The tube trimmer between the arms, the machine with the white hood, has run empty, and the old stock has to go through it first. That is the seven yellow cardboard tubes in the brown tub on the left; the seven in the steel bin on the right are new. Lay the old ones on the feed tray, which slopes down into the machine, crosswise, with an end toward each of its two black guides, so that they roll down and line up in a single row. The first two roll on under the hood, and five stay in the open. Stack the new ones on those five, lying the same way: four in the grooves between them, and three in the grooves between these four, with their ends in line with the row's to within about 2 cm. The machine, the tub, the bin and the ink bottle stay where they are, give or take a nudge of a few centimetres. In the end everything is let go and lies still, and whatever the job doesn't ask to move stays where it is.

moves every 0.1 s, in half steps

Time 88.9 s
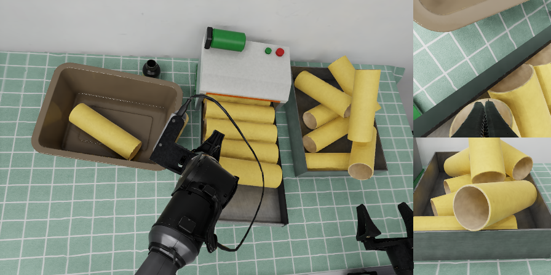C570 R620648265497528596600498504100 L518646286507593535543465584000

L519514491
L521512491
L522508493
L520508493
L518508493
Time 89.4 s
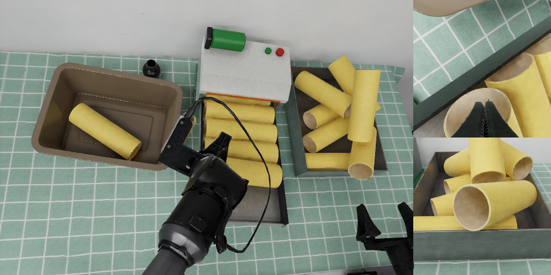C570 R620648265497528596600498504100 L521647285507593535543466584000

L510490493
L506470492
L492464496
L482468499496502504500
L459488510494504508500
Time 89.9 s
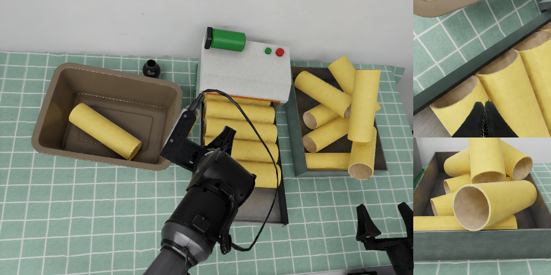C570 R620648265497528596600498504100 L520641287506593535543466583000

L439504521491504512500
L447512515489504509500
L445522517487504513540
L439528521485504515540
L428534528485504517540
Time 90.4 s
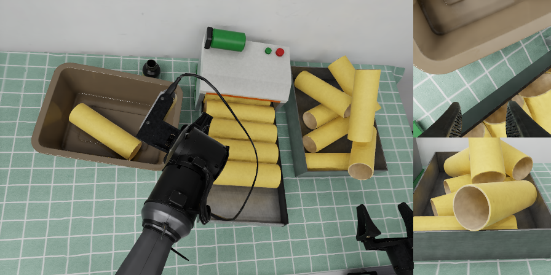C570 R620648265497528596600498504100 L508643293499595532546473584037

L449526517487504513540
L449526517487504513531
L441528521487504515516
L426532528485504519500
L445526517487504515500
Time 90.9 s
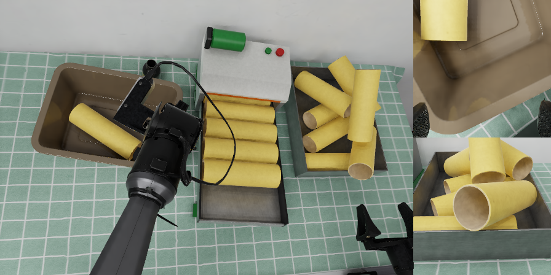C570 R620648265497528596600498504100 L496647299490596526549482585074

L445526517487504515500
L439528521487504515500
L426534528485504517500
L445526519487504513500
L445528517487504515500
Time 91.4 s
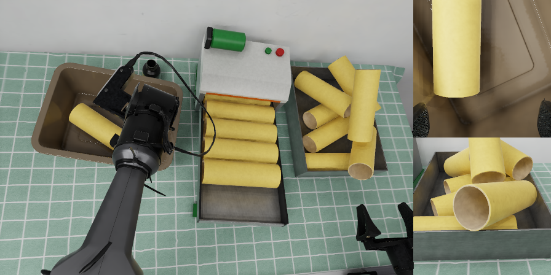C570 R620648265497528596600498504100 L484652305482596521551491586074

L441528521485504515500
L433532524485502517500
L445526517485502513500
L453524511487502511500
L461522510489504509500
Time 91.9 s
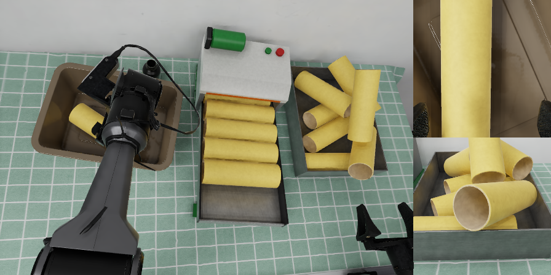C570 R620648265497528596600498504100 L473656310474595516552499586074

L463520508490504507500
L468520506492502508500
L474516505492502506500
L478514501492502506500
L482512501492502504500
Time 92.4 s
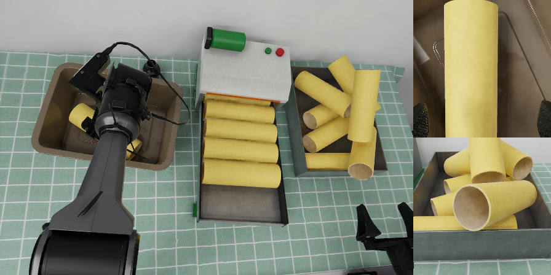C570 R620648265497528596600498504100 L467658313471595514552503585074

L482512499492502504500
L482514499492502504500
L482514497492502504500
L488510495494502504500
L494508494494500502500
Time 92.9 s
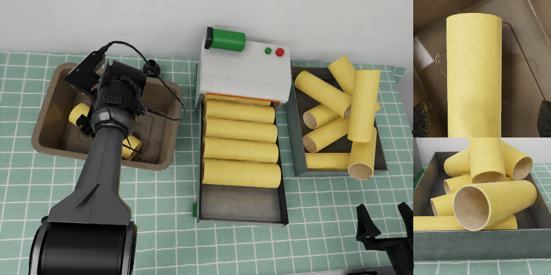C570 R620648265497528596600498504100 L465660314470594513553505585074

L498506494
L498506494
L498506492
L499506490
L498506492
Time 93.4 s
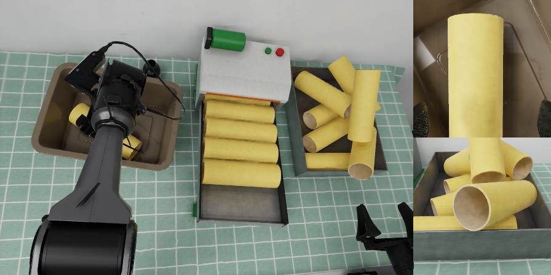C570 R620648265497528596600498504100 L464660314469594512552506585074

L500504494
L500504498
L500502498
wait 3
L507522490493498488500
L511544483485494475500
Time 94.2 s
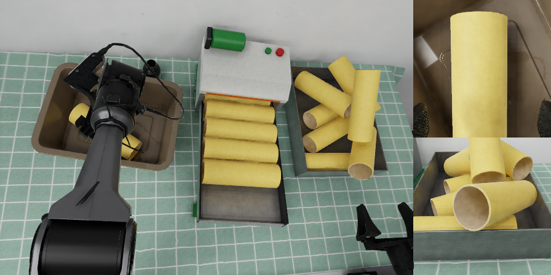C570 R620648265497528596600498504100 L464662313471595509552508585074

L511562481482492471500
L513570483482492471500
L509558490485496479500
L504548496489498487500
L504534502494500494500
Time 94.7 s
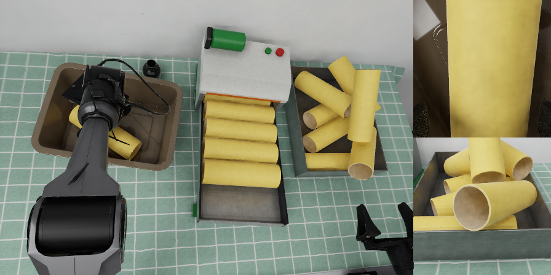C570 R620648265497528596600498504100 L465674309485599496550511586074

L502524502496500498500
L502516504
L502512506
L504510506
L504508506502498498500
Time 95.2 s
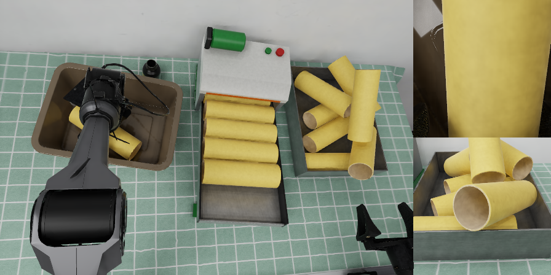C570 R620648265497528596600498504100 L465677308485599493551514585074

L504506506500498498468
L504504506502498498468
L502502506502500498481
L504500506504500498490
L504500506502500498490
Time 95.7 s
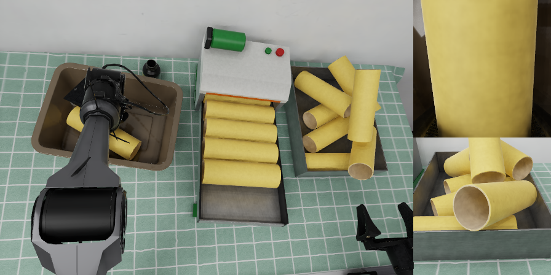C570 R620648265497528596600498504100 L465678309485599493550514585053

L502500504502498498490
L506480506506498498490
L507460510512500501490
L511426515520500501490
L517396517526500501490
L531376510532500502490
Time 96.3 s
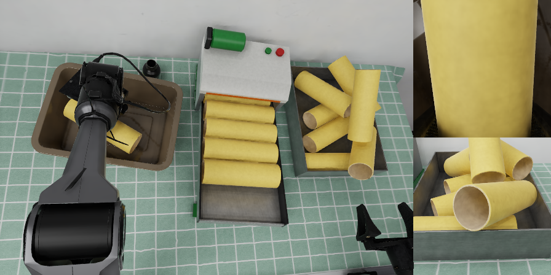C570 R620648265497528596600498504100 L465667311485599504550504587053

L544366501534500502490
L563370484534500498490
L574380468530500496490
L575404458522510497490
L575424456516520499490
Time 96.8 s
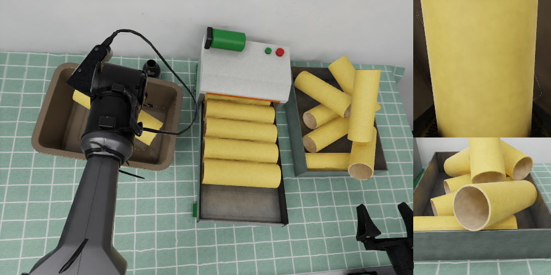C570 R620648265497528596600498504100 L478642309488596526552484584053

L563446457508534502490
L552462463504544504490
L546470465502550506490
L546474465502552508490
L546476465502554508490
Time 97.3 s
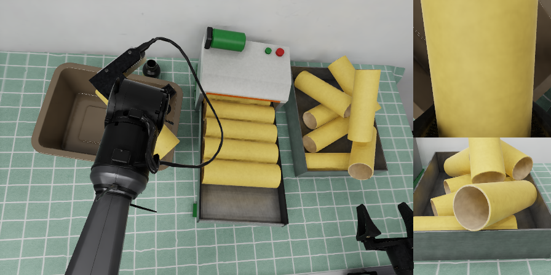C570 R620648265497528596600498504100 L488635303494594533574482565053

L548478465502554508490
L548478465502554508490
L548480463504552508490
L548482463504552508490
L548484463504554508490
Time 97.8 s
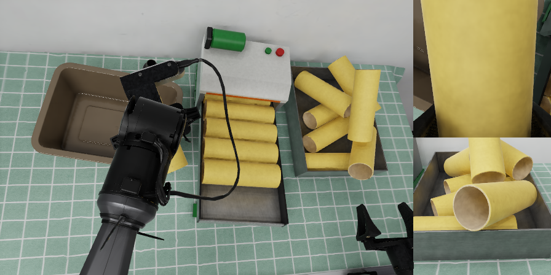C570 R620648265497528596600498504100 L497630298501593536593486534053

L550484463504554508490
L550486461504554508490
L550488461504552508490
L548490461504552508490
L548490461504552508490
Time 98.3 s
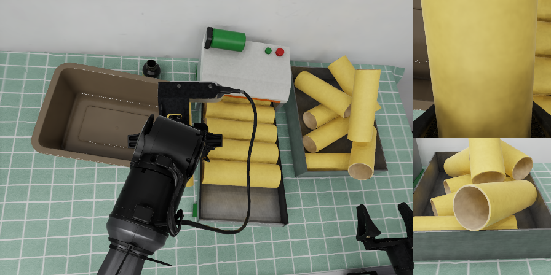C570 R620648265497528596600498504100 L506628292509593537600490499053

L548492459504554508490
L550494459503554510490
L550496459505554510490
L548498459505552510490
L548498459504552508490
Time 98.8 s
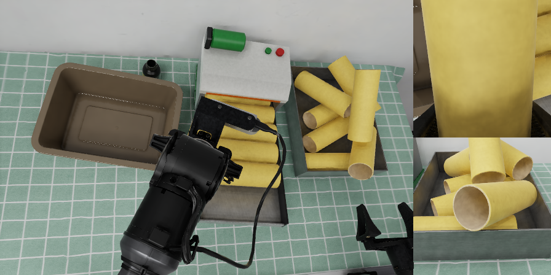C570 R620648265497528596600498504100 L516627285516592535593497464053

L548500459504552508490
L548502459503552510490
L549506457503552510490
L547508457503552512490
L546510459503552512490
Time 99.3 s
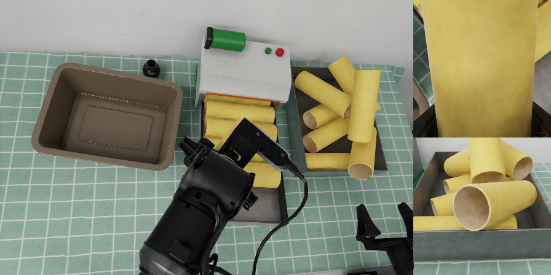C570 R620648265497528596600498504100 L526628279522593531575505434053

L546514459503552512490
L544518460503552514490
L542526462501552514490
L540530464499552516490
L540534466499552518490
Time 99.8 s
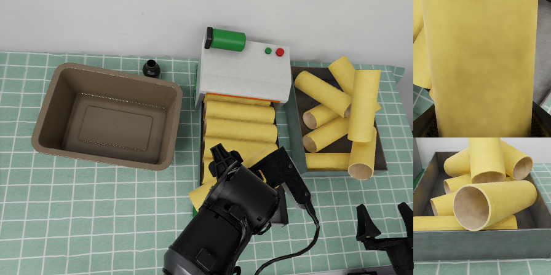C570 R620648265497528596600498504100 L534631272524594525547512412053

L538538466499552518490
L536538470499552518490
L531540476501550518490
L525540479501548518490
L517530487501536512490
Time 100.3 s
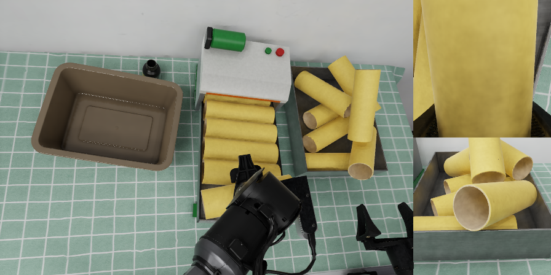C570 R620648265497528596600498504100 L541639267520597516514514402053

L510526493499526510490
L506526496497518510490
L506526496497514510490
L506524496498512508490
L506518496500512506490
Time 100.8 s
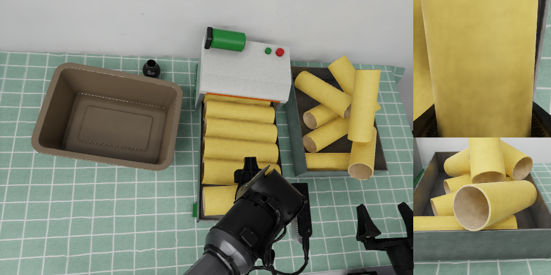C570 R620648265497528596600498504100 L542644267517598512503512401053

L506518496500512506490
L506518496500512506490
L506516498500510506490
L504510498502508504490
L504504500502506502490
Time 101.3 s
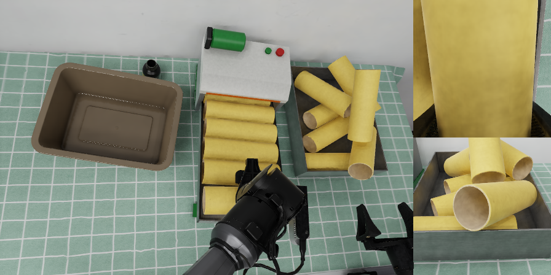C570 R620648265497528596600498504100 L542647266514598510498510401053

hold
hold
hold
hold
hold
hold
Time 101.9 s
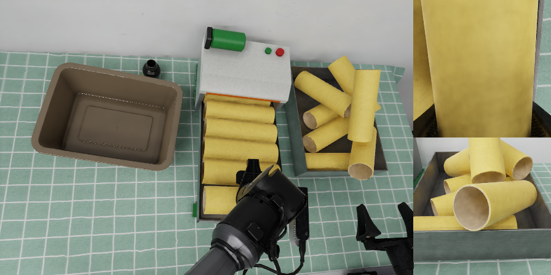C570 R620648265497528596600498504100 L543647266514599510497511401053

hold
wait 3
L504510502512500501490
L508520506526500501490
L506528508536500504490
L502526508540498504490
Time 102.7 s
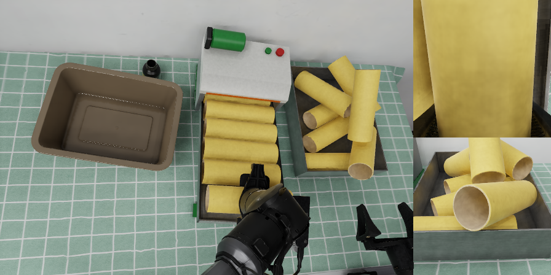C570 R620648265497528596600498504100 L545650267513596523494524403053

L498524508538498502490
L498522508534496502490
L496518508522496499490
L496516506510496499490
L494512502
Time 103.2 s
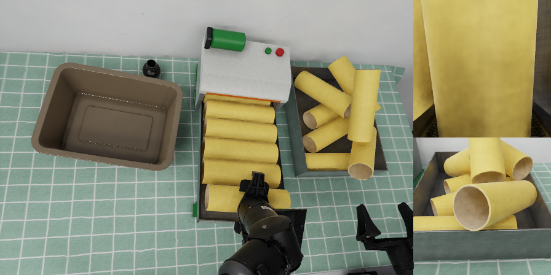C570 R620648265497528596600498504100 L545654269511591540493541409053

L494512500
L492512500500498500514
L492510500500498500511
L492508498500498502507
L490508497
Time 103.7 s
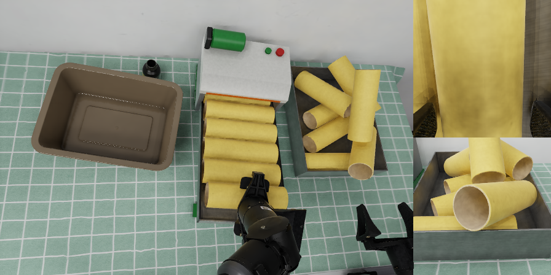C570 R620648265497528596600498504100 L545655269513591541493542409064

L490508497
L490508497
R490478507486494497475 L491490489
R479456515470488494475 L491472483
R470446532462478496486 L486442473498496500500
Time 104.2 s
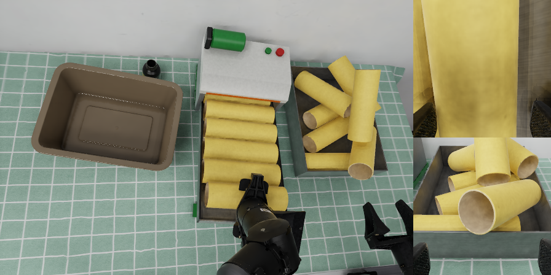C570 R619644266494537593600497508076 L544654268511591540493541409064

R465448546460472500500 L482420467500494498500
R473478545462478504500 L466414472500484494537
R480484543478478507500 L473442480498486494537
R483486551481474513500 L461448486498478492523
R481482549487474513500 L465458490498480494505
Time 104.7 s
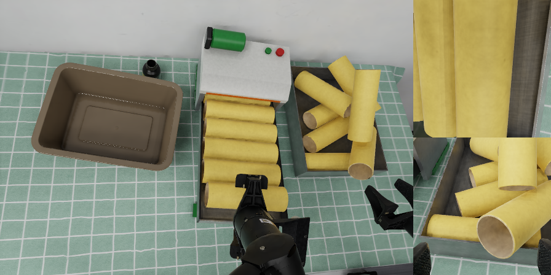C570 R615638275480555581598503521075 L538641264510590542501542409099

R486482561491474520500 L444456497500474492500
R498492570491476524500 L430460502501470490500
R504498576491478524500 L420462505501468488500
R512504577495480526500 L413474507501468490500
R520510575498484528500 L413480509499468490500
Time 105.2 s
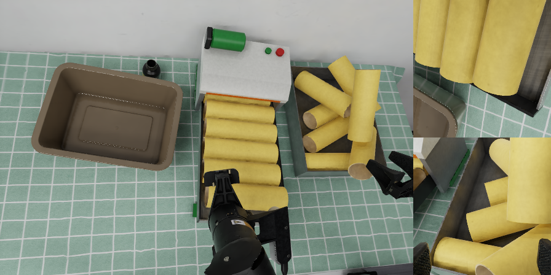C570 R617638290463557573593519532075 L525634265508588546521544413099

R528516576500486530500 L413484511499468490500
R517508555503490522500 L438490506498478492500
R523512549505492522500 L440492507498478492500
R529520550507496524500 L433494508500478492500
R539530558508496527500 L421492512501474490500
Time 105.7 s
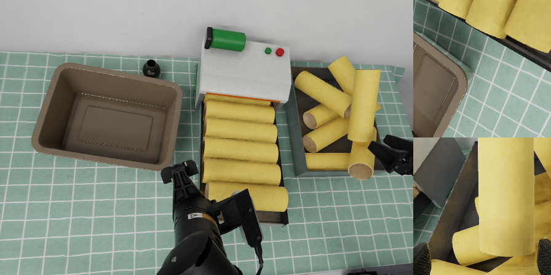C570 R624644302451551571587535535075 L510631268504588548539543419099

R528520544509498521500 L443494509500482492500
R513504525507498512500 L445492511503480490500
R502492508506496506500 L437492516503478488500
R496488504506496504500 L425490520505474486500
R496490502506496504500 L421490520505474486500
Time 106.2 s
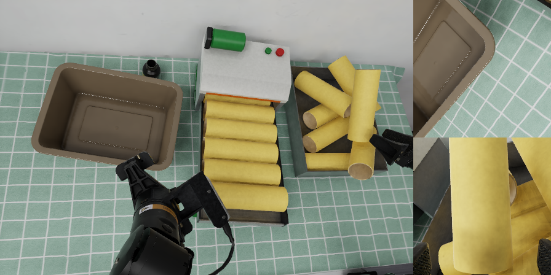C570 R627646306449547572585539535075 L496630271500587550555541428099

R494492502504496504500 L423490520507474486500
R496492502504496504500 L429490518507476486500
R496494502 L453492513505484488500
R498496500 L461492510505490490500
L465490508504492492500
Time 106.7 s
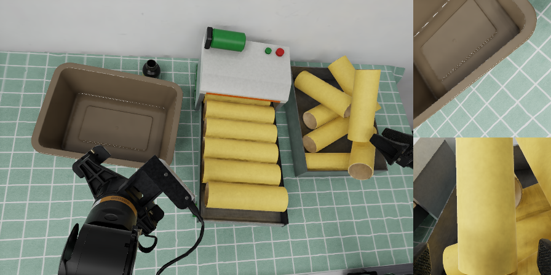C570 R626645306447545572584540537075 L483629274498585552568539438099

L465488508504492494500
L472488506504494494500
L478488507504494494500
L484486507504496494500
L485486509504496494500
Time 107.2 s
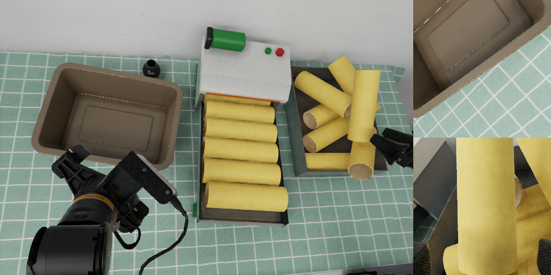C570 R626645306447545572584540537075 L477629275498585552572538441099

L485484509504496496500
L485486509504496496500
L487488509504496496500
L494490508
L498490508
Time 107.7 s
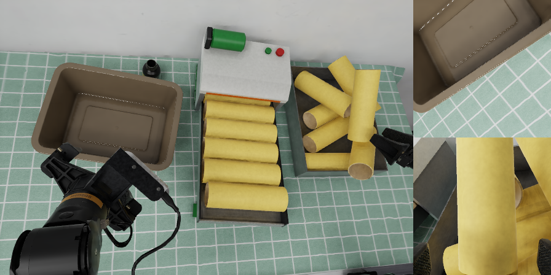C570 R626645306447545572584540537075 L474628275497585553573538444099

L500492508
L502492506
L502492506
L502492506
L502494506
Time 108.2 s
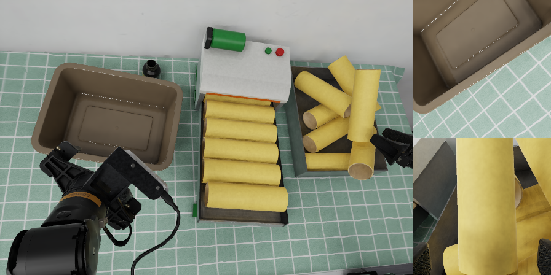C570 R626645306447545572584540537075 L474627276498584554574538444099

L502496504
hold
hold
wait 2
R490492527
R481484555502500500500
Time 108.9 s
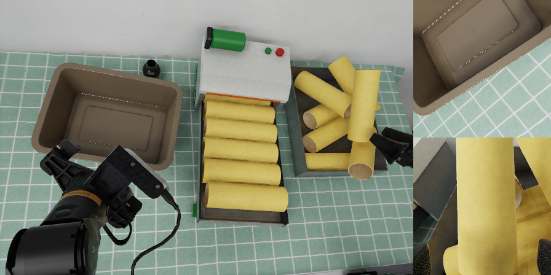C570 R625645308446545571583540538075 L474627276498584554574537444099

R480480567
R478488573
R474500573
R474510563
R477516551
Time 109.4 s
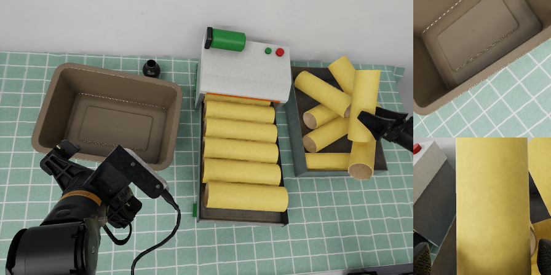C570 R619645320445544571583541539075 L474627276498584554574537444099

R484514537
R488510531
R493506524
R495504520
R497502516
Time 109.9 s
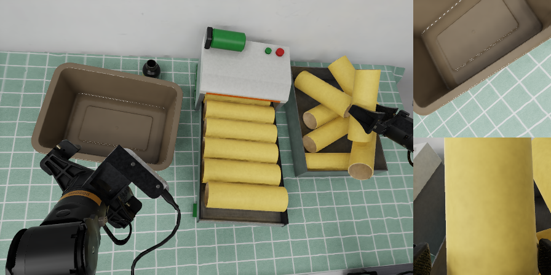C570 R617647325446544571583542537075 L474627276498584554574537444099

R497500514
R499498512502502496468
R500498508502502496468
R502498508502502496481
R502498506502500496490
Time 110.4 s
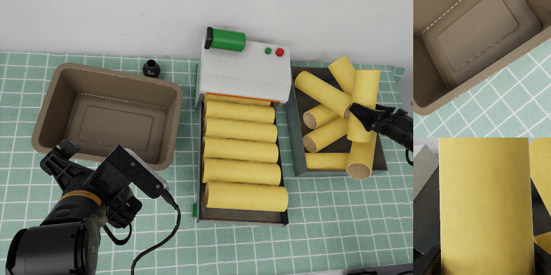C570 R617647326446544572583541537053 L474627276498584554574537444099

R500498506502500496490
R500498504502500496490
R500480504
R500462502
R490436499499494490490
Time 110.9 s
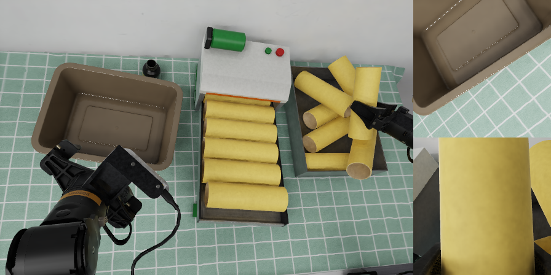C570 R617645327447545572584539537053 L474627276498584554574537444099

R480414493499484480490
R457416488500476470490
R441430481500472464490
R427450478500470462490
R423464478500470462490
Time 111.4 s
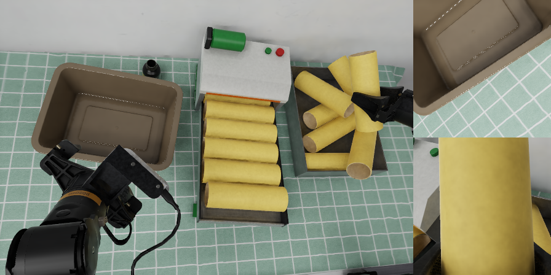C570 R606632325444555562582523553053 L474627276498584554574537444099

R449476483499480474490
R449484485501480474490
R441486485502476472490
R453486487501482478490
R447490487501478476490
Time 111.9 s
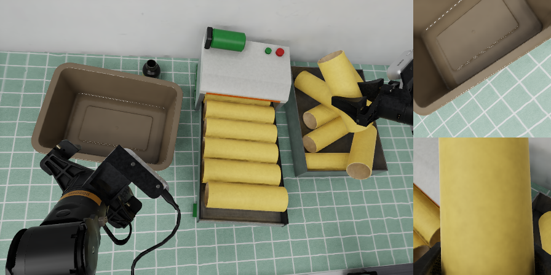C570 R592630322445565552573509567053 L474627276498584554574537444099

R441496485501476474490
R455498487501480480490
R447508485497476480490
R441512487495472478490
R455510489497478480490
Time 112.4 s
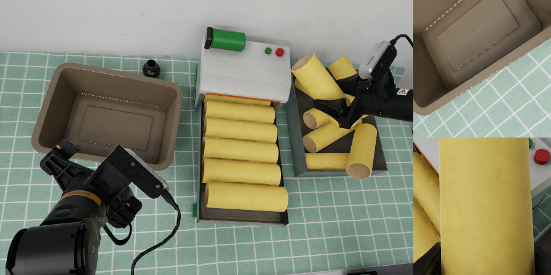C570 R580630320446572543560498580053 L474627276498584554574537444099

R447512485497476480490
R441516485497472478490
R457512490497478482490
R449516487497474480490
R443518487497470480490
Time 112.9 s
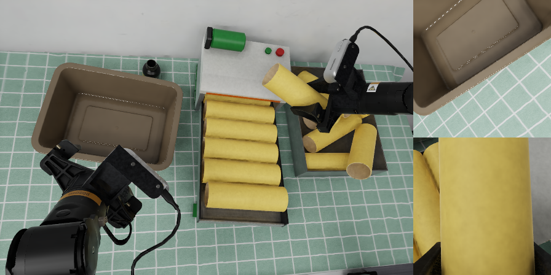C570 R568632318448579532543492590053 L474627276498584554574537444099

R458514492499478484490
R451518487497474482490
R445520487499470480490
R460516492499478484490
R461520490499476486490
